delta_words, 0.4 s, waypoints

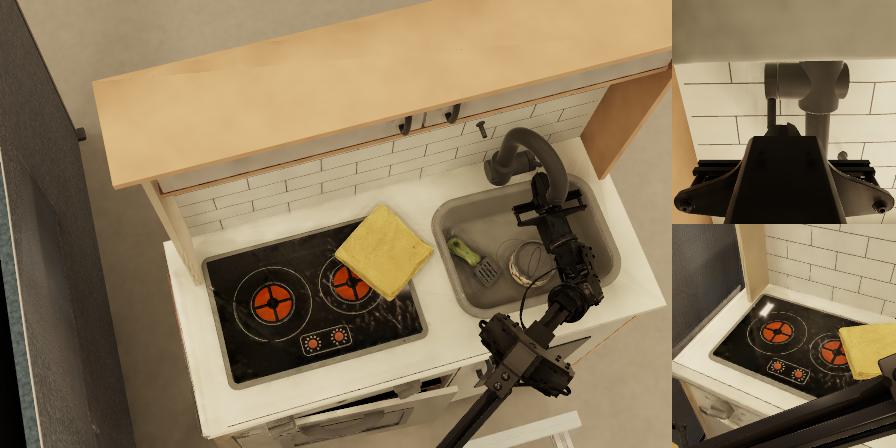R 283 1065 478, -28 0 96, -96 -1 -28, 0. Camera 1123, 0 93 36, 100 0 0

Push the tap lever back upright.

R right 2 up 3 tipright 1
